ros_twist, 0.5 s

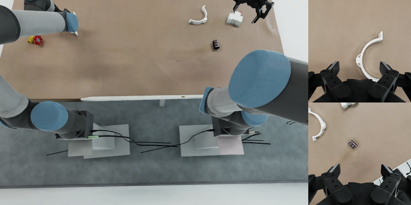R 409 -405 268, -7 8 -99, -66 -75 -1, 85. L 575 497 61, 29 5 -96, 16 -99 0, 85. Camera -158 -6 926, 27 0 -96, -2 -100 0

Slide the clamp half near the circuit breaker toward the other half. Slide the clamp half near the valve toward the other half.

right_twist: {linear: {x: 0.271, y: 0.070, z: -0.222}, angular: {x: 0.15, y: 0.18, z: -0.03}}
right_gripper: {position: 0.085}
left_twist: {linear: {x: 0.000, y: 0.000, z: 0.000}, angular: {x: 0.00, y: 0.00, z: 0.00}}
left_gripper: {position: 0.085}
